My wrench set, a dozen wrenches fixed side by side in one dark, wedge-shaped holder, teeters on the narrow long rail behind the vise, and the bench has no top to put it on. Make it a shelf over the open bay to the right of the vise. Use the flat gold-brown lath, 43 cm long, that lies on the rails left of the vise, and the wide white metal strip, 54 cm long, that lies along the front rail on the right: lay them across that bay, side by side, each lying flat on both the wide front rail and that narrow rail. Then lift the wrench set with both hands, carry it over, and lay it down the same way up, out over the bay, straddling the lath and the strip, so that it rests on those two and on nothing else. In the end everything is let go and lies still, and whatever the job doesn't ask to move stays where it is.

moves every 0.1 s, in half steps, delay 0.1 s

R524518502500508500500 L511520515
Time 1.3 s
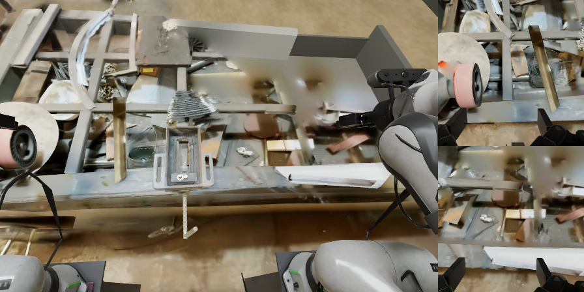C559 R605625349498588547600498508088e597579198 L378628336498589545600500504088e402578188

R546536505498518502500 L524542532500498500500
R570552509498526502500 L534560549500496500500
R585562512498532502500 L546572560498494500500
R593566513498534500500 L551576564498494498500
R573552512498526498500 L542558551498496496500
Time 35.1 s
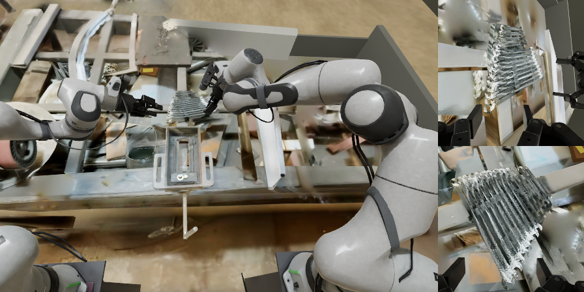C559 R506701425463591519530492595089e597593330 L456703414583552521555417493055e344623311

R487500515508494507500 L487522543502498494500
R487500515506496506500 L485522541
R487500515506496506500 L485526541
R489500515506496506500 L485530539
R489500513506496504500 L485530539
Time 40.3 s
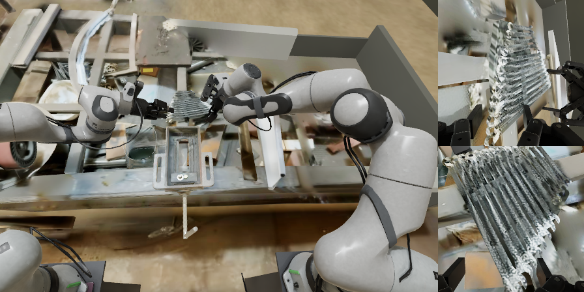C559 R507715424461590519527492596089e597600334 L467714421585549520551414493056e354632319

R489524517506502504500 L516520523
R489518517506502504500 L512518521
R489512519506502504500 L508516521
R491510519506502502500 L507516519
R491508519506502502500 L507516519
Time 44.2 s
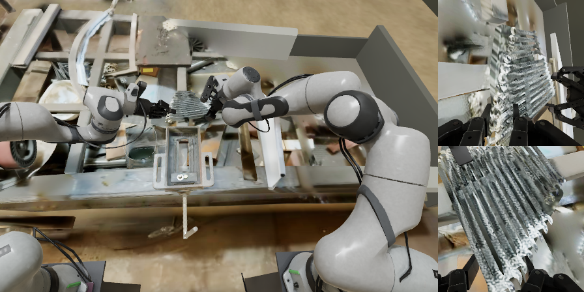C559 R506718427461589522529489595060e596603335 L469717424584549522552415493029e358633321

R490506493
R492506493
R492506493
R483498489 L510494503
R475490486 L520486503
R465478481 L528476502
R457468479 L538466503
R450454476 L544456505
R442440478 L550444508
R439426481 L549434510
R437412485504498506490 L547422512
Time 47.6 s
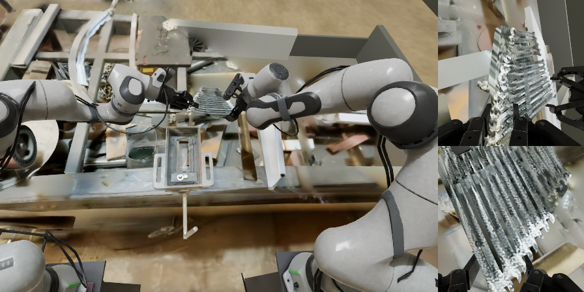C559 R534705416471593524547492588059e605581321 L496702421584553505553417482029e378623328

R481446483513512513490 L603476494499514488490
R492446477515514513490 L611478486499516488490
R500446474515514511490 L620478481499518488490
R485446485515510511490 L606478484499514488490e571530509
R494444479515512511490 L614478478499516488490e578528508
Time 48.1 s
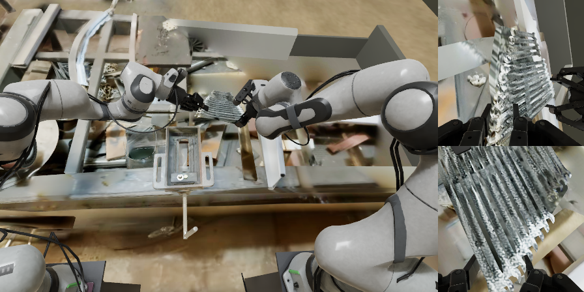C559 R544705409473593526556493582059e607574315 L507702418584554496552417478029e386625330

R498444478515514511490 L618478473499516488490
R483442489517510511490 L604478480501514488490
R491442483517512511490 L610478472499514486490
R496442480517512509490 L617478469499516486490
R483442491517510511490 L602480474499512486490
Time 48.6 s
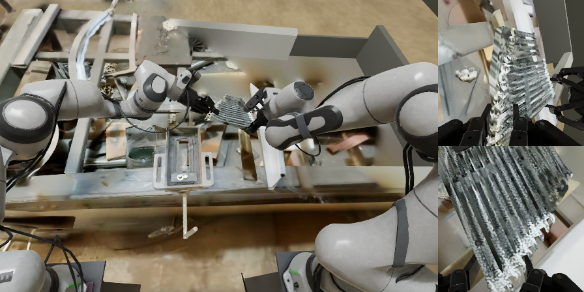C559 R555706400476593528563493577058e608569308 L518701413583555488550418473029e395626330

R491444487517512509490 L611482470497514486490
R495444486517512509490 L617482465497516486490
R480444499519510509490 L600482473497512486490
R484446499519508509490 L603486470497512486490
R484450501519508509490 L603492468497512486490e585540486
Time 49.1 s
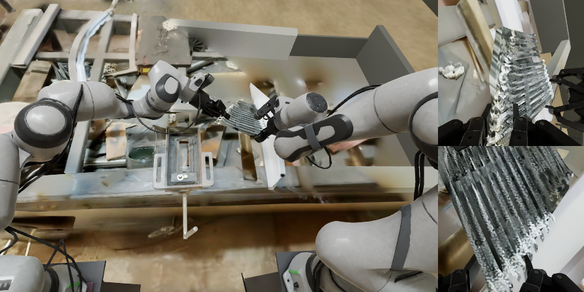C559 R565706391479593530571493570058e608564302 L530701408582554481547418468028e405629330

R482466503519506509490 L597506465497510488490e581542486
R481482507519502509490 L595518465497508488490
R468492520521500510490 L580522472497504486490
R458496531521496510490 L568526479497502486490
R445496542521494508490 L553524488495500486490
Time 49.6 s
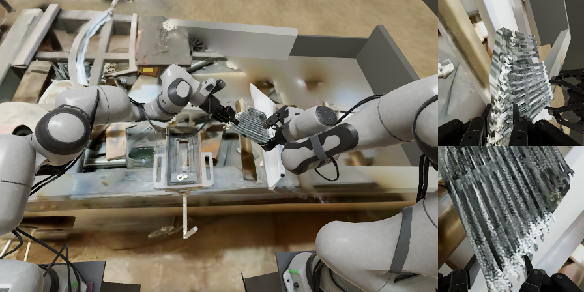C559 R573710383481593531575493565058e607563300 L539704402580555476545418465028e414632329

R438498551521490508490 L545522493495498486490
R436500555521490508490 L540520497495498486490
R436502557519490507490 L540520497495496488490e541534487
R444502558519490507490 L534518497495498488490e537530489
R451500561521490508490 L532516496497498488490
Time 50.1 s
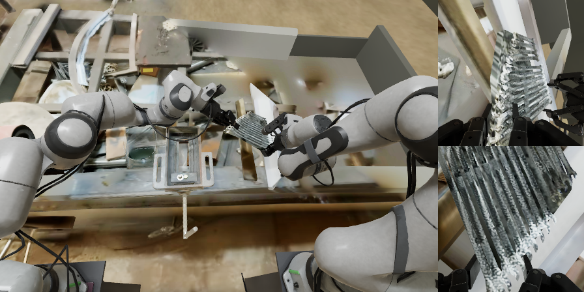C559 R573716381482593532576493565057e605565304 L540710402581553476544417465028e416636328

R454502557519490507490 L529514494497498492490
R460502553518492507490 L523512494497498492490
R466502548514492507490 L519512493494500494490
R473502544514492507490 L513512493494500494490
R479502543512492507490 L508512495494500494490e512510497
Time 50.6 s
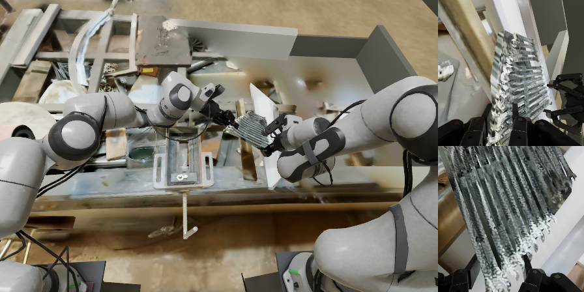C559 R573716382481592534575491565056e604566306 L540710403582552476543417465028e417636328

R485502541512492507490 L502512496494500494490e510508497
R487502539512494507490 L500510496496500496490
R487500539512494507490 L502508496
R487500539510494505490 L502508496
R487500539510494505490 L502508496
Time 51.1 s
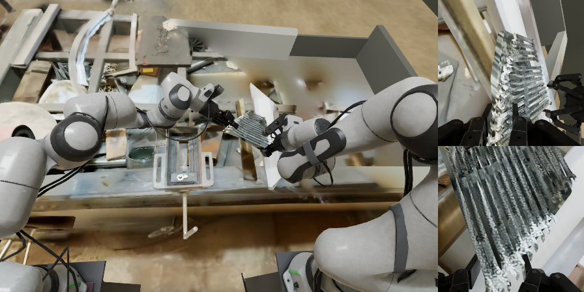C559 R572716382480591535575491566055e605567306 L539711403583551476542416466027e418636328

R487500539510494505490 L502508496
R487500539510494505490 L502508496
R487500539510494505490 L502508496
R487500539510494505490 L502508496
R487500539510494505490 L502508496
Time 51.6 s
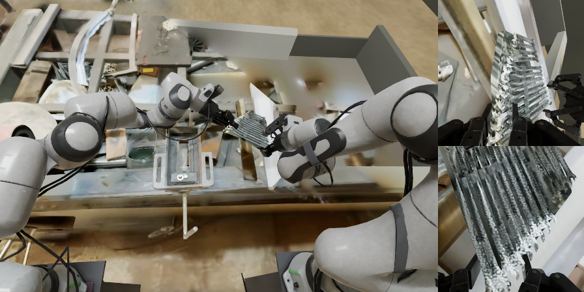C559 R572716382480591535575491566055e605567306 L539711403583550476541416466027e418636328

R487500539510494505490 L502508496
R487500537510494505490 L502508496
R487500539510494505490 L502508496
R492500525510494505490 L502506498
R497500512510494505490 L500504498
R497500512510494505533 L500504498498500498525
R497500514510494505533 L500504500498500498525
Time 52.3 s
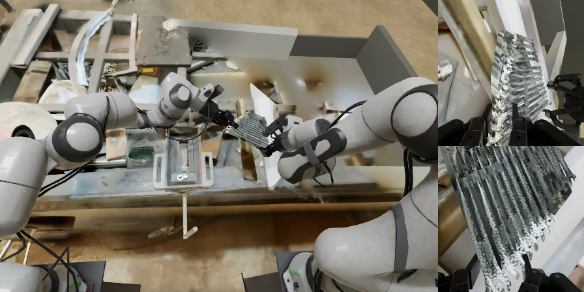C559 R572716382479591536575491566055e605567306 L539711403583550476541415466027e418636328

R495500516508496505534 L502504502498498498525
R498498522508496503526 L500504506500498498517
R502496526510498503516 L497506508500496498508
R506494529510498503506 L493510510
R506496525508498503500 L491512509
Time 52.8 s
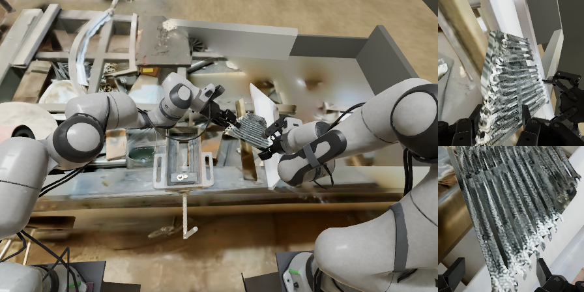C559 R571716381478590536574491567089e606567307 L541710402583549474540415466052e419636328

R507500519 L491512509
R503500516 L491512509
R497500512 L491512509
R493500508 L491514507
R494500502 L492516501
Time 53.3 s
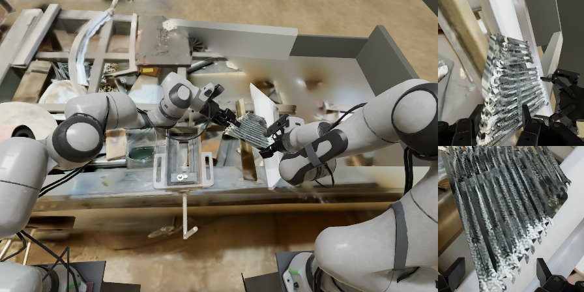C559 R572716383477589539574490567089e608568308 L540709403584548476539414467052e418636328

L494516498
R500480498 L482506499
R500462498 L468496502
R504444498 L452486504
R512432495 L441476506
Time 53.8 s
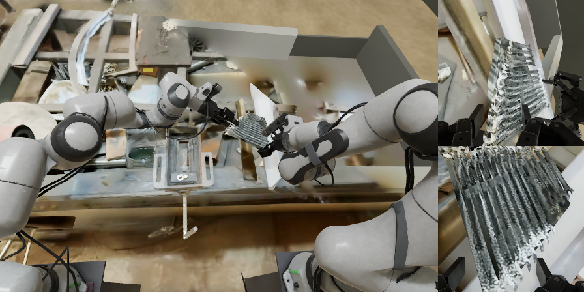C559 R570714384474588539572491568089e609568307 L538710405585548477540414468052e417636328

R520424496496504494500 L440462503
R527420494495506492500 L442448504502506504500
R533420494495506492500 L452424498502506506511
R538422497495506492500 L460406495503508508511
R542430499495506492500 L467392487501510508519
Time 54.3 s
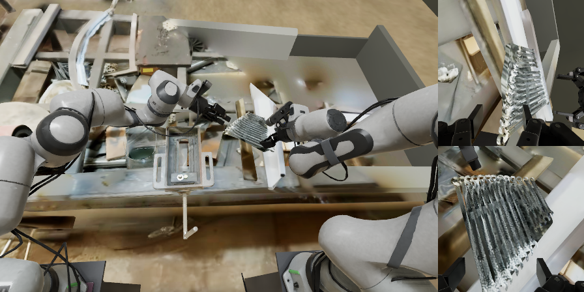C559 R570700387472587540572491569089e615563296 L529707409587545479538413469058e409634330

R540440499493506491500 L469386484501510510510
R529466494493506491500 L471404480499508512517e476404494
R515488489492504493500 L472426476497508512508e482416493
R505506484492504495500 L474444474495508512506
R501514482490502495500 L474460476495506512500
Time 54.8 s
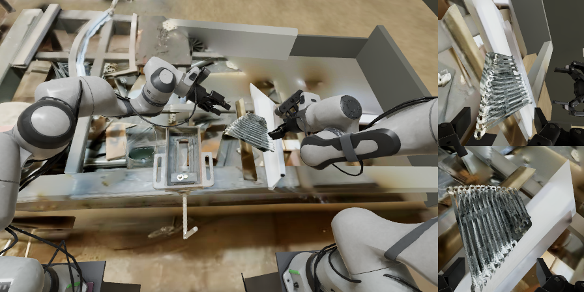C559 R575689390475587542573489568089e621560285 L527693410587545479537413466081e406626330

R501514482490504495500 L474464478497506512500
R503514484492504497500 L473464480497506512500
R503510488494504498500 L473466482497506514500
R505508492 L475468482497506512500
R504506494 L477472480497506512500
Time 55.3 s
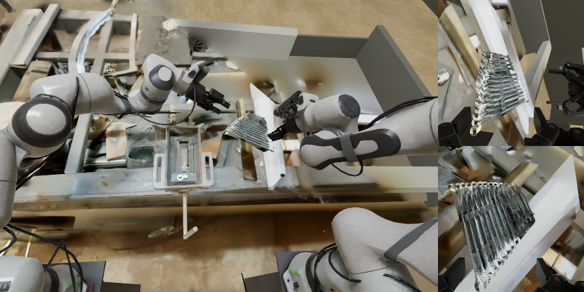C559 R575690388476589539573490567089e621560285 L527691410587545479537413467080e405623330

R502502496 L477476480497506512500
L479478480497506512500
L479476480497506512500
L481474487499504512500
L484470495501502508500
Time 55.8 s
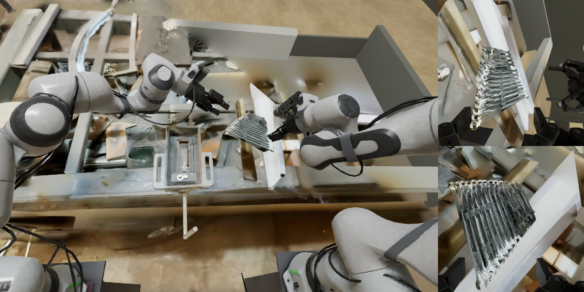C559 R575691387476589539574491567089e621560285 L525691408585546476538413468080e404622329

L490472499502502506500
L496478502
L500490502
L504500502
L506506502
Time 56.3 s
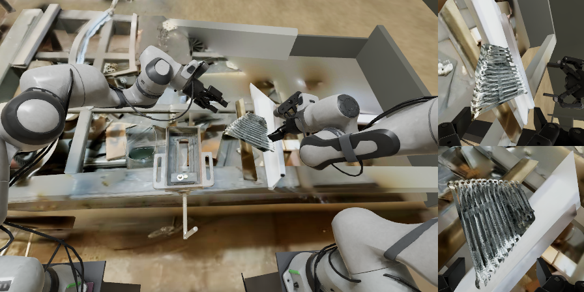C559 R576691387477589539574490567089e621559285 L523686407583550475541415467080e404617329

L506508502
L506504504
L508502505
L508502505
L508500507
L508500507
